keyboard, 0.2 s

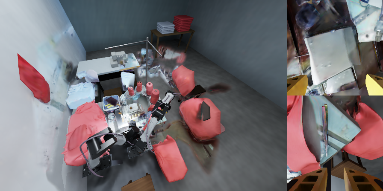R 226 853 426, -10 96 -26, 87 -4 -49, 19. L -103 874 289, 7 59 80, -5 81 -59, 67. Camera 976, 0 80 60, 100 0 0

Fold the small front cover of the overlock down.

L> d1 f2 w4 i1 q1 x1
